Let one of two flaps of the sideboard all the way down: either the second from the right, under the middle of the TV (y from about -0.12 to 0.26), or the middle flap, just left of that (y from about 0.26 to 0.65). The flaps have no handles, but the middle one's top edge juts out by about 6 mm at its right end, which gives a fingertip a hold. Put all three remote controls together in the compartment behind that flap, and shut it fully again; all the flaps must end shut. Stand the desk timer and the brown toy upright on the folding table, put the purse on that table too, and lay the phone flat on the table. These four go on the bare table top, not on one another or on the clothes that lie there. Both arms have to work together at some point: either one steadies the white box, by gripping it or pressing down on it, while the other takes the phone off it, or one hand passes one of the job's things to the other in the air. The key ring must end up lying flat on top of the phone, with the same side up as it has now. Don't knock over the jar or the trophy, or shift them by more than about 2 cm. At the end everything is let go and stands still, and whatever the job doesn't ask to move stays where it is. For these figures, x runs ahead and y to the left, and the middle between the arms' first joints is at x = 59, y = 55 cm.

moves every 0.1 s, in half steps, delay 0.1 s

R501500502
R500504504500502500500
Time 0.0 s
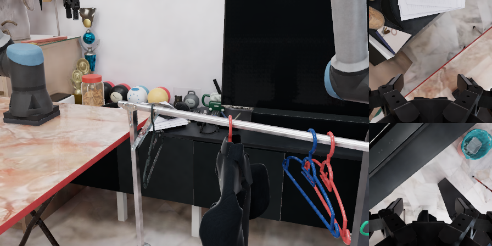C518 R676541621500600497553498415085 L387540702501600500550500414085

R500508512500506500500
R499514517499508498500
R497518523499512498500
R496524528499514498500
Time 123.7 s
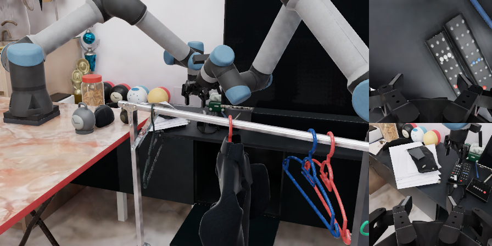C518 R513605662474561575594500533057 L513648752500600500580500440085

L502534499
L502534499
L501532497
L501526497
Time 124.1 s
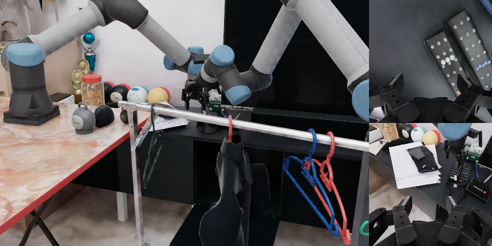C518 R513605662474561575594500533057 L513654752500600500580500440085

L502522499
L502518499
L501514497
L501508497
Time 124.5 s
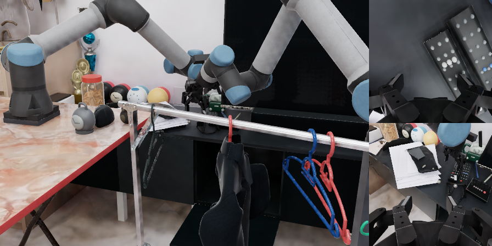C518 R513605662474561575594500533057 L514657753500600500580500440085

L501506497
L492506498
L485504498
L478504499
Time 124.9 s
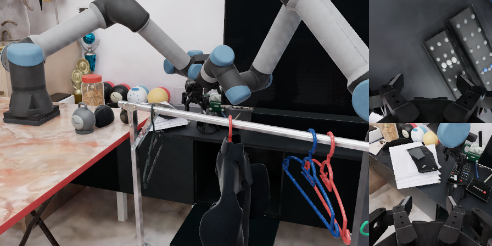C518 R513605662474561575594500533057 L513658752500600500580500440085

L479500501
L480500503
L480498503
L488496503
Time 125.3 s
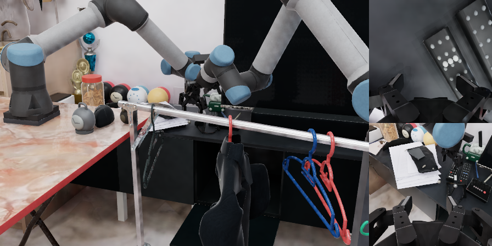C518 R513605662474561575594500533057 L509658752500600500580500440085

L492494502
L501470502500496500500
L504444500500490500500
L513440499500478500492
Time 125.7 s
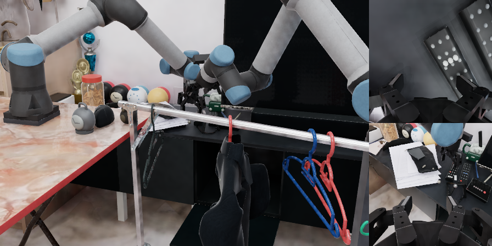C518 R513605662474561575594500533057 L509654753500600500581500442085

L520454497500468500492
L524466497500462500487
L526464496500462500493
L527464495502462499488
